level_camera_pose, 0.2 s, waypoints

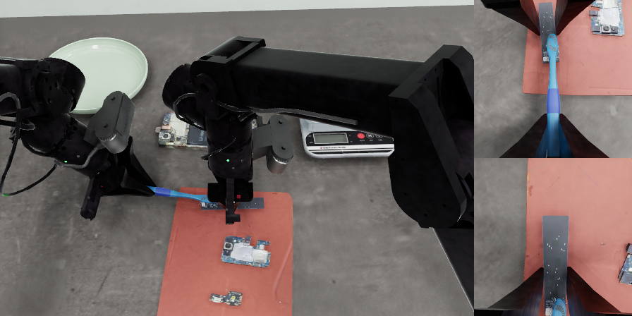R -11 597 406, 1 100 -2, 2 -2 -100, 19. L -131 568 406, 67 75 -3, -6 2 -100, 10. Camera 612, 0 78 63, 100 0 0
R497649352501600498502498400019 L467642352567575497494502400010

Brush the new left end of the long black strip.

R497649352501600498502498400015 L468642349566575498494502400000
